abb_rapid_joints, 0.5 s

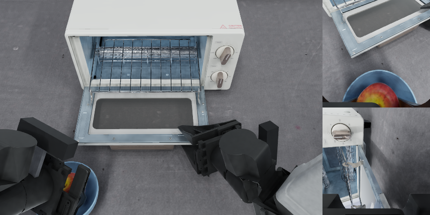R joints 44 102 20 55 22 101, 301 -44 42, 86 30 -42, -40 -13 -91, 38. L joints -30 48 23 -23 2 2, 191 186 42, 57 -36 -74, -53 -85 0, 66. Camera -26 17 594, 59 -3 -81, -4 -100 0
T_ROB_R: MoveAbsJ [43.8,102.0,20.0,55.4,21.8,101.5], vmax, fine, tool0;
T_ROB_R: g_MoveTo 38.4;
T_ROB_L: MoveAbsJ [-29.5,47.6,22.7,-22.5,2.0,1.7], vmax, fine, tool0;
T_ROB_L: g_MoveTo 65.6;

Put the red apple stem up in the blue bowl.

T_ROB_R: g_MoveTo 39.7;
T_ROB_L: MoveAbsJ [-29.5,48.3,22.9,-22.5,1.8,1.2], vmax, fine, tool0;
T_ROB_L: g_MoveTo 74.0;
